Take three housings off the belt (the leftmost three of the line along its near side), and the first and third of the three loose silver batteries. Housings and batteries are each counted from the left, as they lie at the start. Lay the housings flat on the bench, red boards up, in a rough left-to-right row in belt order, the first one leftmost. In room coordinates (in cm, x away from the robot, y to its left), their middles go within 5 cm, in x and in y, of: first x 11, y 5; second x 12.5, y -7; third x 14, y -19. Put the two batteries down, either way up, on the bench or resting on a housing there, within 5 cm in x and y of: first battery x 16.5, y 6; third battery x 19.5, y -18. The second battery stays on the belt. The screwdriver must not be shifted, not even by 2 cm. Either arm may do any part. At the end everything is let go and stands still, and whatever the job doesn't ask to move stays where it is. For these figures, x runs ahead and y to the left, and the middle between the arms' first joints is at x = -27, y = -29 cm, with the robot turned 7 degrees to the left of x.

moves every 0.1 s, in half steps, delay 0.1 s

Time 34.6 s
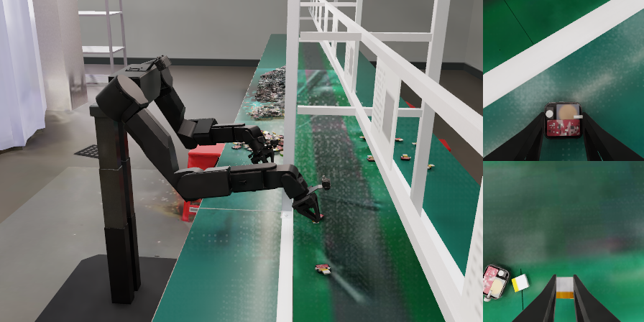C520 R566685620555583489477503403017e462655623 L534691744543582463436499423040e448661804

R489492475494504499490 L505486510
R491496475494504499490 L505488508
R493498477 L505488506
R493498477 L505488508
R493498477 L505488508
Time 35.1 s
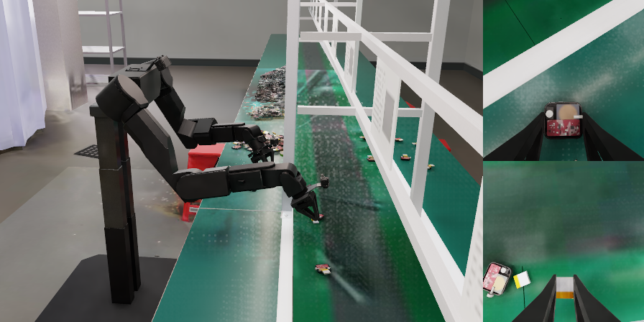C520 R565684620556582489477503403017e461656622 L534690744543582463436499423040e447660804

R491498477 L505488508
R493498477 L505488508
R493498477 L505488508
R493500477 L502492504
R491500477 L502496502
R491500477
R493500477
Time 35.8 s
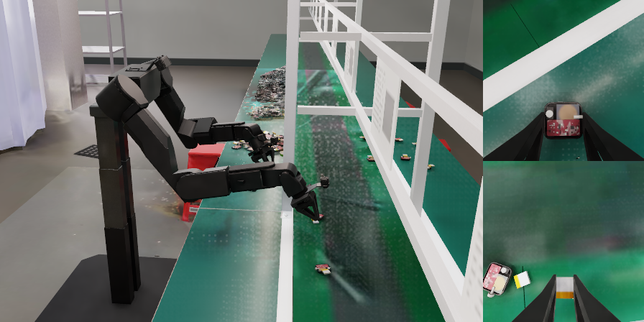C520 R565684620556582489477503403017e459657622 L534689745544582463437500423040e447660805

R493498477
R470498485496496500490 L499498508
R449498493496492498490 L496498517500498500490
R432498499493488495490 L493498529
R426496508495484494490 L489502531500496502490
R427488512495482492490 L486504534
R454484501495490492490 L484510520
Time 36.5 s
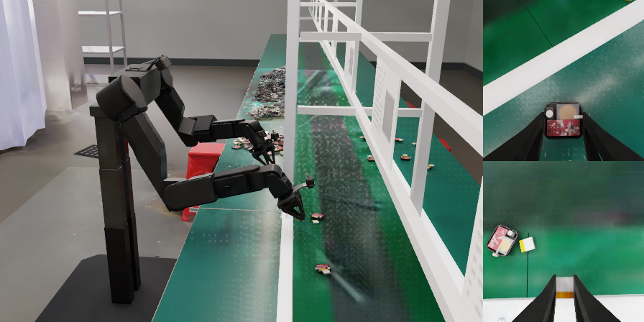C520 R551685625558581495489502401017e448664620 L535686751546581464439500421040e446658808

R454486505495490494490 L482512524502496502490
R445486516497484494490 L483510530
R430486522495480492490 L478510541500496502490
R448498506496488496490 L485510532
R455492515496486496490 L485510526500496502490
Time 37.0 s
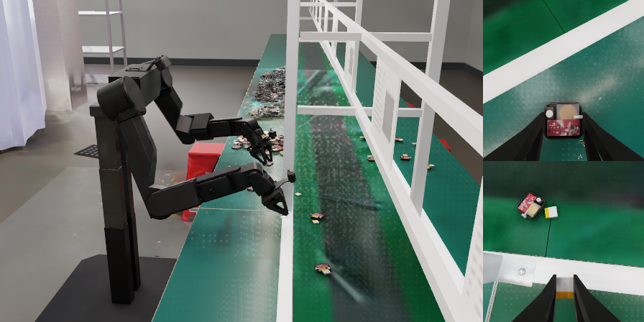C520 R538685631560580503502502400017e435669617 L533686758547582466441500419040e442657812

R453488527496482496490 L483512526
R440488539495478494490 L478514539502496504490
R452502521496484498490 L485514532
R461498526496484498490e471496475 L488520517
R462492538496480496490 L485528514498498502490
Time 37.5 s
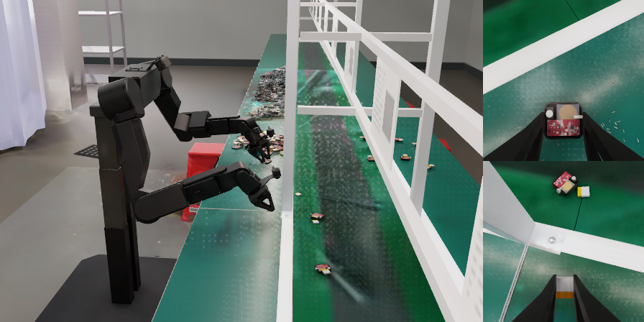C520 R529684641561578513517503401017e427672616 L531686764548581467443501418040e438655815

R455488553495474494490 L483538526
R465500532498482498490 L484534524503496506490
R477500533496484500490 L490530517503496506490
R483496546496478498490 L493528509
R479492569496472498490 L491534509
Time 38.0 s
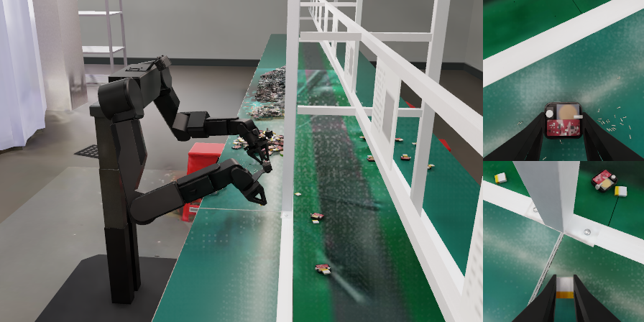C520 R523683652559577522533502405017e425672615 L530689766549581467443500418040e437655816

R489494570496474498490 L489532507
R504492572498476498490e538488500 L489526505
R515488579500476500490e551486507 L490522503
R511492549498484500490 L490522503
R513502545498486500490 L490522503
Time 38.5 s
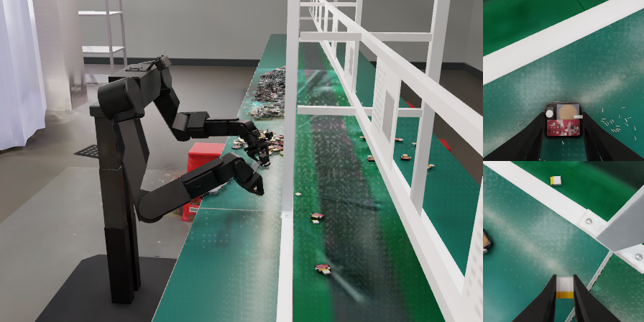C520 R522681670554577534553501415017e432670616 L530690766549581467444500417040e436655816

R516506557498482502490 L490522503
R522504574498478502490 L492518501
R520496550498486500490 L494510499
R517506544496486502490e541484508 L498504496
R518514554496482504490e547480511 L498504496
